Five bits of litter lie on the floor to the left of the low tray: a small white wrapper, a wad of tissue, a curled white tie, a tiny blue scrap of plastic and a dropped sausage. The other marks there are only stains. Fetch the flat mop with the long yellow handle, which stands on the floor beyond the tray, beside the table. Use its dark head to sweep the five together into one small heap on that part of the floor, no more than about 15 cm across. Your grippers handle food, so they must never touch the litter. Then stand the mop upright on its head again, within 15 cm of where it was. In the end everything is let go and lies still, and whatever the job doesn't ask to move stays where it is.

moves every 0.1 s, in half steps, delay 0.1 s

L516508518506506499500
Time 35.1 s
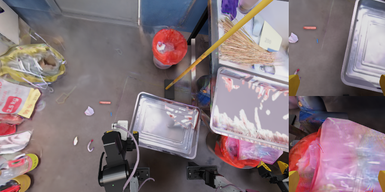C577 R674691202502554584600498498094 L477670246502587550600500497094

L535514534510510497500
L566528558517520494500
L588534575523526491500
L603540581524530487500
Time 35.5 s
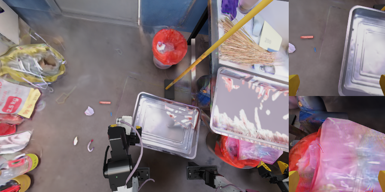C577 R674691202502554584600498498094 L485674257507581559599500488094

L607540581524532485500
L610544583524532485500
L612552584520534485500
L613558582518536486500
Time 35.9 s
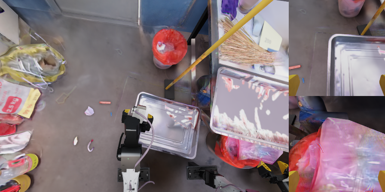C577 R674691202502554584600498498094 L501680274522567571596499472094

L613558582519536488500
L613556580521538487500
L613556580521538487500
L613558578521540489500
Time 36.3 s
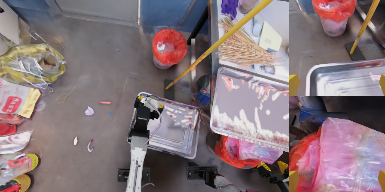C577 R674691202502554584600498498094 L518687292538552577590499456094

L615560578521540491500
L617560578521542493500
L617552580525542493500
L616538586527538492500
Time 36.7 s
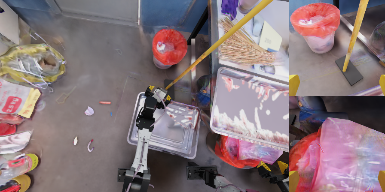C577 R674691202502554584600498498094 L535700307554541574581501441094

L614530586527534492500
L598524570518524496500
L579522552510516499500
L550498530510512499500
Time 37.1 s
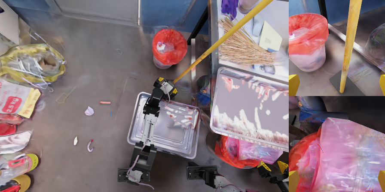C577 R674691202502554584600498498094 L549709319563534570574503432094

L530480514510508499500
L519476508510506499500
L517474506510506499500
L517476506510506499500
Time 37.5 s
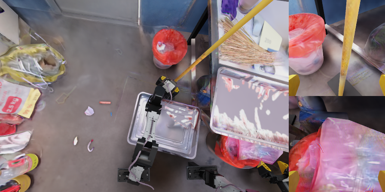C577 R674691202502554584600498498094 L551710321563533570573504432094

L517478506508506499500
L514484502506506499500
L512496498504506501500
L508504497
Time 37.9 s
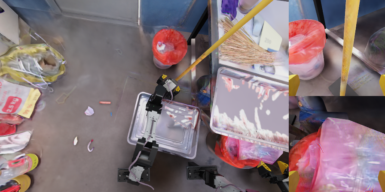C577 R674691202502554584600498498094 L552707321565530570572506431094

L504504499
hold
hold
hold
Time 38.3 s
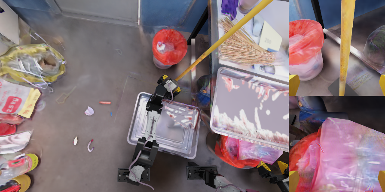C577 R674691202502554584600498498094 L553707321566531569571507430094

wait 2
L517504510
L535510518
L557522533
L568534542
L565542554494494503480
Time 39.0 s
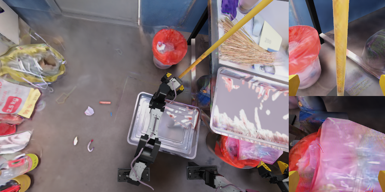C577 R674691202502554584600498498094 L563708326569528567568508427094

L558544561494492503480
L542534557496490501471
L529528551496490501480
L510516533496490501471
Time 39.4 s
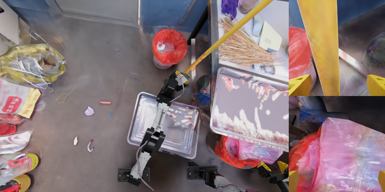C577 R674691202502554584600498498094 L573714334568530567568509427055

L496506519496492499479
L491502509496492499470
L491504505496492501479
L492508503494494501475
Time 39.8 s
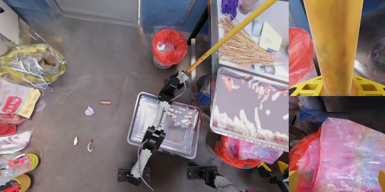C577 R674691202502554584600498498094 L574713336567529568569508428022

L490508503496496501478
L490506503496496501478
L492506503496496501478
L492506501
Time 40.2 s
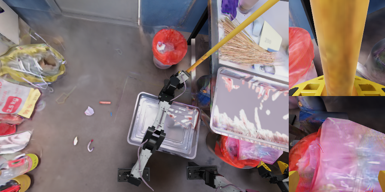C577 R674691202502554584600498498094 L574713337566529569570508429022

L494506501
L494506501
L494506501
L496506499
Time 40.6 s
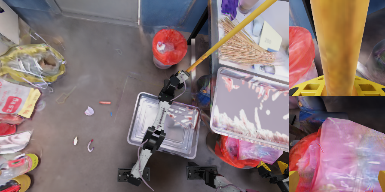C577 R674691202502554584600498498094 L573714337566529570571508430022

L496504499
L500464500506500497490
L502420502515500492490
L502394502519502489490
L502366500525502489490
L504368499525502489490
L502370500525502489490
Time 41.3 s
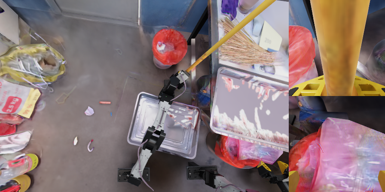C577 R674691202502554584600498498094 L573714337565530570571508430022

L502370500525502489490
L502370500525502489490
L502370500525502489490
L502370500525502489490
L504372499525502489490
L502380500523502489490
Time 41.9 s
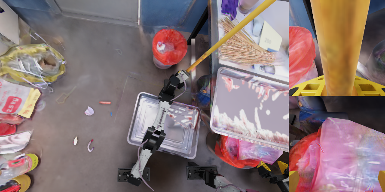C577 R674691202502554584600498498094 L573711337566528570571508430022

L502394498521502491490
L501416496515502492490
L500450498509500495490
L500488500
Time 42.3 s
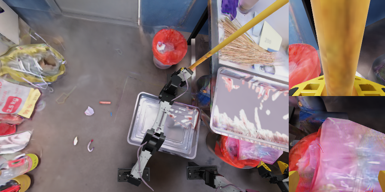C577 R674691202502554584600498498094 L574695337568517572571512430022

L500524502
L501544504492498503490
L499546504492498503490
L499544504492498503490
L499544504492498503490
L501544504492498503490
L500542502492498503490
L500540502492498503490
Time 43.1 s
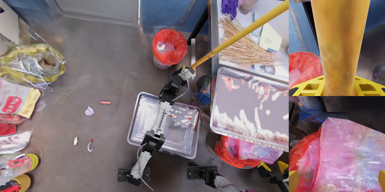C577 R674691202502554584600498498094 L574693337568516572571513430022

L501534504494500503490
L501522504
L500516502
L500514502
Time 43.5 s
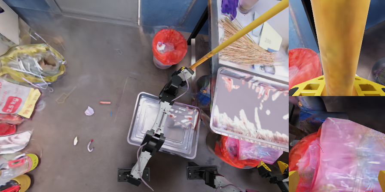C577 R674691202502554584600498498094 L574696337568518572571512430022

L500508502
L500504502
hold
hold
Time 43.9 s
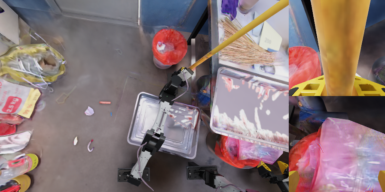C577 R674691202502554584600498498094 L574698337567519571571511430022

L500494500
L498492500
L498492500
L472492504496492501490
L446494505490484499490
L402494507486472498490
L354478513483460496490
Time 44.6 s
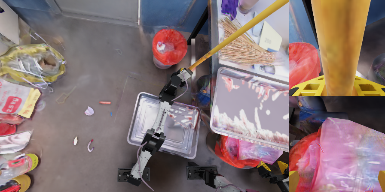C577 R674691202502554584600498498094 L571706336565526572572509432022

L319438519493450493490
L303398521505446491490
L304386515511446493490
L316400510515448494490
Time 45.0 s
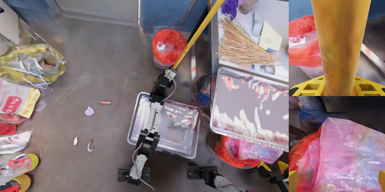C577 R674691202502554584600498498094 L542708340544533583588503452022

L327418504514450496490
L332434498510450497490
L332440496508450497490
L326438494510450497490
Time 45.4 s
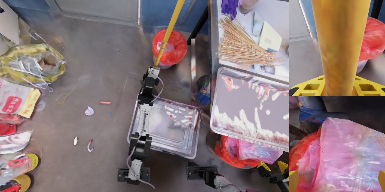C577 R674691202502554584600498498094 L516706343522532592597504476022

L321430491514448496490
L319422487516448498490
L320416483518448498490
L324416478518448498490
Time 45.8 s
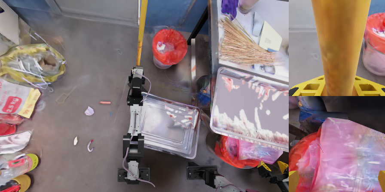C577 R674691202502554584600498498094 L488706343497532595600504501022

L327420470516448498490
L326426462516448498490
L328428450516448498490
L329430441518448498490
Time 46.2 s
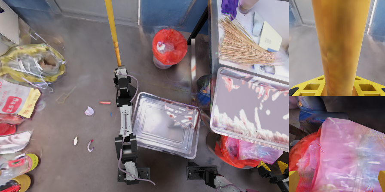C577 R674691202502554584600498498094 L461705341473530591596504527022

L332428431518448500490
L335428427520448499490
L340428418520448501490
L345430411520446501490
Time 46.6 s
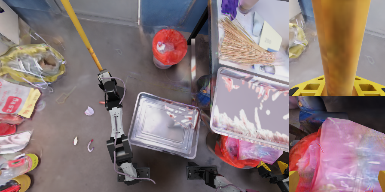C577 R674691202502554584600498498094 L434705332451528583586502551022

L352432402520446501490
L356434398520446501490
L359436395521448503490
L363438395521448505490
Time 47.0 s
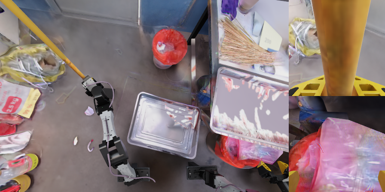C577 R674691202502554584600498498094 L411705320431524568570500571022

L370446396519446506490
L374456397519446506490
L380474403517448506490
L383490408517448506490
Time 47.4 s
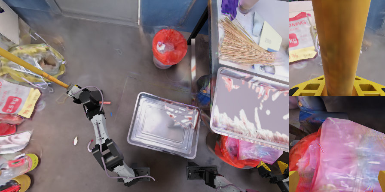C577 R674691202502554584600498498094 L390702306416519550551496586022

L402508426513456504490
L420526444508464503490
L453520466504476501490
L478502483504486501490
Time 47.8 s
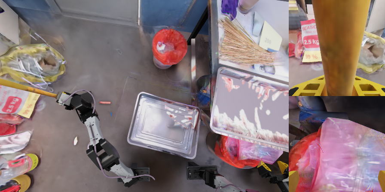C577 R674691202502554584600498498094 L377707296407516534533493594022

L489482493506492503490
L491472495507494505490
L494472497507494505490
L491472495507494505490
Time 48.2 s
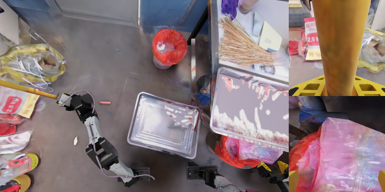C577 R674691202502554584600498498094 L377707295407517533532494594022

L494476497506494503490
L496482497504496503490
L498492496
hold
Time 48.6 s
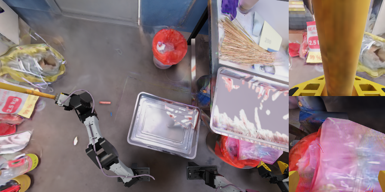C577 R674691202502554584600498498094 L376704295406513531530491595022

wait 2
L500510500
L502516502500502500490
L502520502
L502530502500504498490
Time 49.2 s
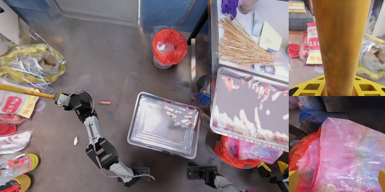C577 R674691202502554584600498498094 L376703295406511531530489595022

L504542501498504496490
L504550501495504495490
L511562491493504493490
L516570480491502493490
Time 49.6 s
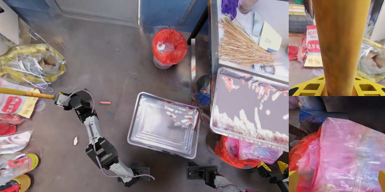C577 R674691202502554584600498498094 L376702295405509531530487594022

L528578452487502492490
L537576431483500490490
L547558409481498490490
L553548394479498491490
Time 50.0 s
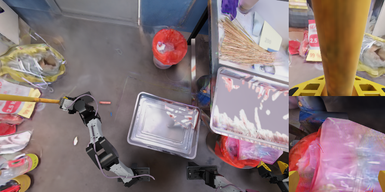C577 R674691202502554584600498498094 L381710288406511532530487594022

L554554384475496491490
L553560382471498492490
L551558382471500492490
L554556384469500492490
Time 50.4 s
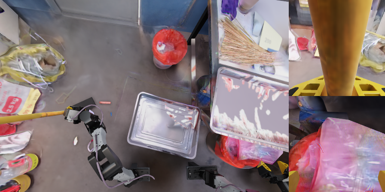C577 R674691202502554584600498498094 L388710272405511530528485595022

L554556386469504492490
L554556388469506492490
L554556390469508492490
L555556392469510492490
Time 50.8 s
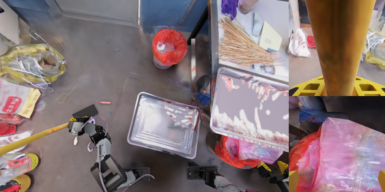C577 R674691202502554584600498498094 L395710255405511529527485595022

L557556396469512492490
L557554398469514492490
L554554404469516492490
L551554411471518492490
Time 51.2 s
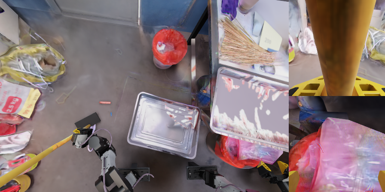C577 R674691202502554584600498498094 L401710239405511530528486595022

L546554432473518491490
L540554448473516491490
L532546470475516493490
L528540482479514493490
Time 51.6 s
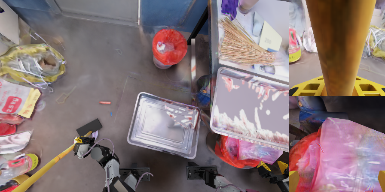C577 R674691202502554584600498498094 L404710230406511532531487594022

L525528489485512496490
L523516489490512497490
L519500491492510497490
L516484498492508497490
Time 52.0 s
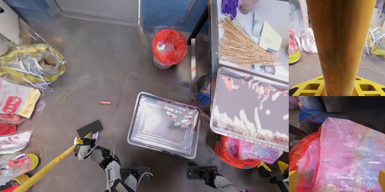C577 R674691202502554584600498498094 L405709230407512535533488594022

L521470525494510497490
L525454555496512501490
L535442600501516504490
L542434626505516505490
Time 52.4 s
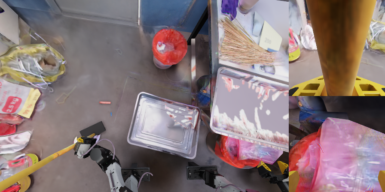C577 R674691202502554584600498498094 L408706236409517538537492592022

L546444637505514505490
L544468637502510502490
L544500636498510496490
L545518633493510495490
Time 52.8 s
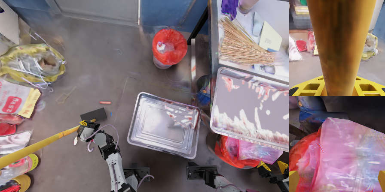C577 R674691202502554584600498498094 L416695261413511548547489588022

L546522635494510497490
L548516637496510499490
L548514639498512498490
L550516639498512498490
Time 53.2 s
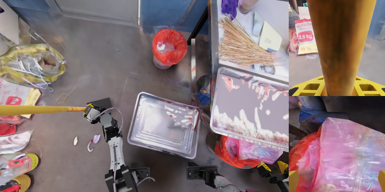C577 R674691202502554584600498498094 L423697285417513554553491584022

L550526637498512498490
L550538635498512498490
L542546609496510499490
L535550582496508499490
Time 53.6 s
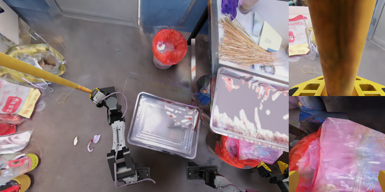C577 R674691202502554584600498498094 L429700308421512559558489580022

L524536543496504499490
L515522520
L509510507
L509506507
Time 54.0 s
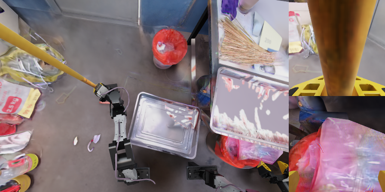C577 R674691202502554584600498498094 L431703313421513560559490580022

L511510507
L511512507
L511512507
L509512505
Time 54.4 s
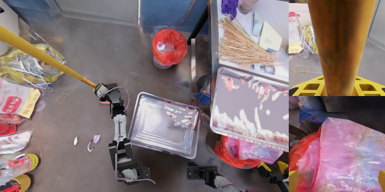C577 R674691202502554584600498498094 L431703313421513560559490580022

L506508503
L502504500
hold
hold
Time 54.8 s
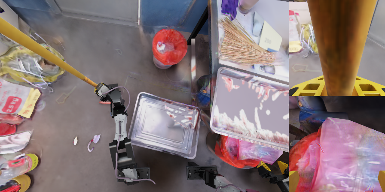C577 R674691202502554584600498498094 L432704313422514560560491580022

hold
L500508500498502498490
L500516500498504496490
L500522500495506495490
L500526500495508493490
L500530500495508493490
L500530498495506495490
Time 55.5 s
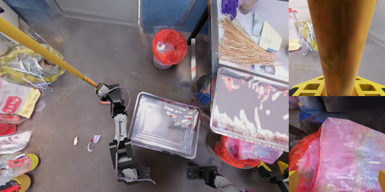C577 R674691202502554584600498498094 L433706314423517562561490579022

L496534486496508497490
L495540474496512497490
L491550449490520497490
L485550427486526498490
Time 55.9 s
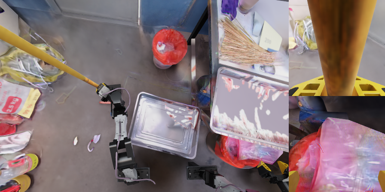C577 R674691202502554584600498498094 L434711313427517566565488575022

L476532404484530502490
L468540389480530503490
L467546383474530505490
L468554381471530506490
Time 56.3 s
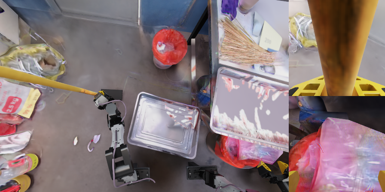C577 R674691202502554584600498498094 L431711300439517577576485564022

L468556379471528508490
L468560377471524508490
L468558377473522508490
L468556375473520508490
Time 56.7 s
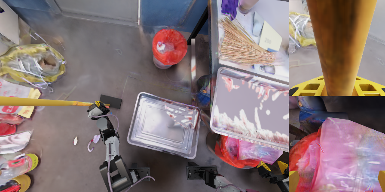C577 R674691202502554584600498498094 L426711286450518585584486553022

L469554373475516507490
L471552373477514507490
L473552372479510507490
L474550374479508507490
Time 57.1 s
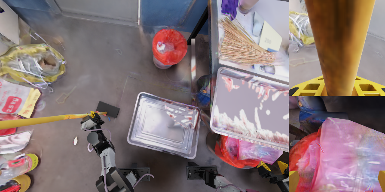C577 R674691202502554584600498498094 L420711270456518588588487547022

L478548374481506507490
L480546374481504507490
L482544375482500504490
L488544377482500504490
